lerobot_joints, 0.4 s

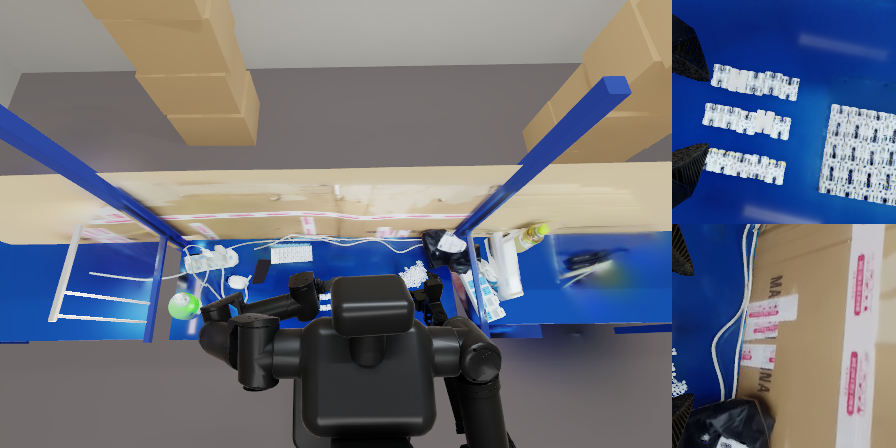R joints 59 -10 -2 -143 -6 25 3, 263 -221 183, 80 13 -59, 15 -99 -1, 95. L joints -18 42 -74 -126 -14 83 -37, 203 141 28, 3 -7 -100, -99 -16 -2, 55. Camera 15 55 1390, 34 0 -94, -2 -100 -1
{"right_j1.pos": 58.8, "right_j2.pos": -10.2, "right_j3.pos": -2.4, "right_j4.pos": -142.7, "right_j5.pos": -6.5, "right_j6.pos": 24.8, "right_j7.pos": 2.5, "right_grip.pos": 100, "left_j1.pos": -17.8, "left_j2.pos": 42.3, "left_j3.pos": -73.6, "left_j4.pos": -126.1, "left_j5.pos": -14.1, "left_j6.pos": 82.9, "left_j7.pos": -36.6, "left_grip.pos": 59}

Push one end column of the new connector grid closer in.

{"right_j1.pos": 58.8, "right_j2.pos": -10.2, "right_j3.pos": -2.4, "right_j4.pos": -142.7, "right_j5.pos": -6.5, "right_j6.pos": 24.8, "right_j7.pos": 2.5, "right_grip.pos": 100, "left_j1.pos": 15.1, "left_j2.pos": 15.8, "left_j3.pos": -41.7, "left_j4.pos": -120.6, "left_j5.pos": -51.4, "left_j6.pos": 89.4, "left_j7.pos": -49.0, "left_grip.pos": 100}
